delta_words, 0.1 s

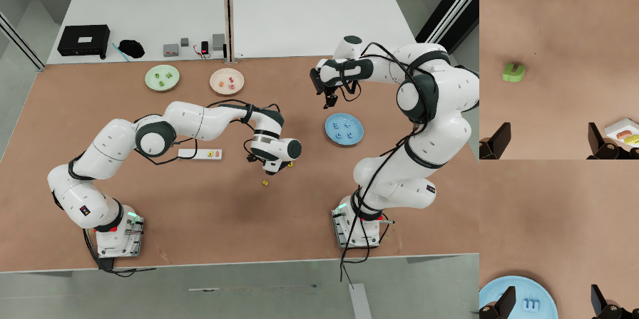R 405 1041 845, -8 100 -4, -23 2 97, 89. L 80 1125 609, -33 84 42, -81 -2 -59, 89. Camera 1197, 0 89 45, 100 0 0

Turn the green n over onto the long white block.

R right 10 up 21 away 22 tipaway 1 cw 5 tipright 2 L right 36 down 14 near 1 tipaway 2 cw 7 close 1
